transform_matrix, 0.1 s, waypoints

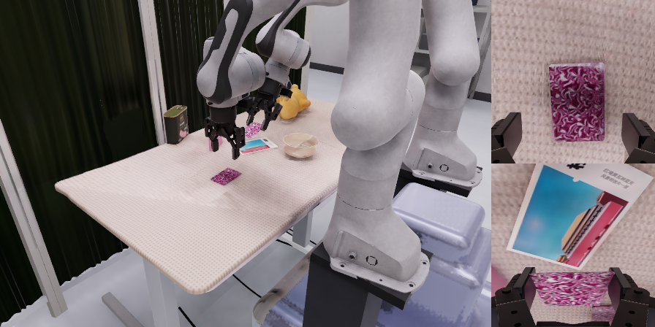R 516 -33 84, -1 54 -84, -100 -1 0, 53. L 453 193 83, 0 -3 -100, -100 -3 0, 72. Camera -223 884 572, 57 -66 -48, -76 -65 0
right matrix: 0.011 -1.000 -0.009 0.516 -0.841 -0.014 0.541 -0.033 -0.541 0.001 -0.841 0.084; gripper: 0.053
left matrix: 0.027 -1.000 0.001 0.453 -0.999 -0.027 -0.033 0.193 0.033 0.000 -0.999 0.083; gripper: 0.072

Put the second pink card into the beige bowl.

right matrix: 0.006 -1.000 -0.003 0.524 -0.837 -0.007 0.548 -0.048 -0.548 -0.001 -0.837 0.058; gripper: 0.040
left matrix: 0.031 -1.000 0.004 0.447 -0.999 -0.031 -0.009 0.201 0.009 -0.004 -1.000 0.063
